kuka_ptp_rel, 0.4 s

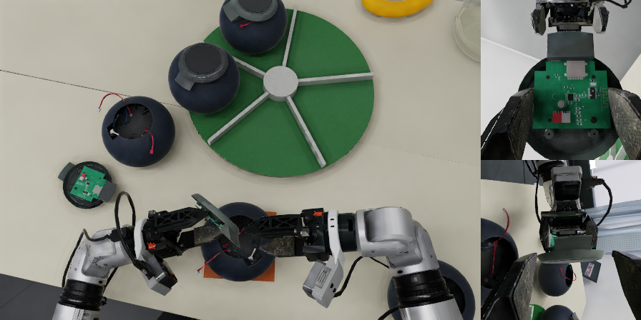R joints -66 -55 47 19 32 -68 66, 241 -30 229, -22 92 -33, 14 36 92, 59. L joints -16 25 3 4 23 -67 -21, 253 46 197, 35 -88 33, -12 -39 -91, 56. Camera 140 -23 842, 32 7 -95, 21 -98 0

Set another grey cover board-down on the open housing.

R: PTP_REL {A1 0.85, A2 2.10, A3 -0.86, A4 -3.02, A5 -5.28, A6 3.31, A7 -3.68}
R: GRIP(60.0)
L: GRIP(39.7)
